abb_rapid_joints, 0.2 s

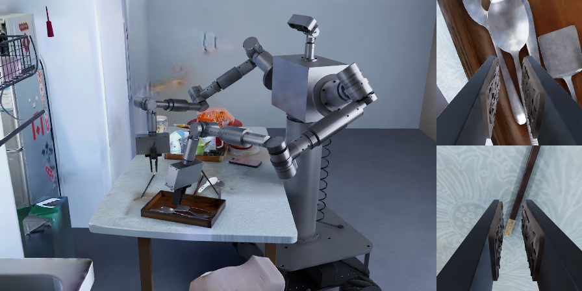R joints 144 -82 -102 -61 39 103 -54, 557 -270 43, 0 0 -100, 99 -16 0, 14. L joints 24 81 -28 -77 -56 74 -17, 553 117 61, 23 -9 -97, -81 -56 -14, 16. Camera 936 1614 847, -32 -88 -34, -94 34 0
T_ROB_R: MoveAbsJ [144.3,-81.9,-102.1,-60.9,39.1,103.4,-53.6], vmax, fine, tool0;
T_ROB_R: g_MoveTo 13.7;
T_ROB_L: MoveAbsJ [24.4,81.2,-28.5,-77.1,-56.5,73.8,-17.1], vmax, fine, tool0;
T_ROB_L: g_MoveTo 16.4;

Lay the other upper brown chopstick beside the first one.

T_ROB_R: MoveAbsJ [144.8,-83.0,-107.5,-67.8,41.9,106.0,-46.6], vmax, fine, tool0;
T_ROB_R: g_MoveTo 13.9;
T_ROB_L: g_MoveTo 16.3;
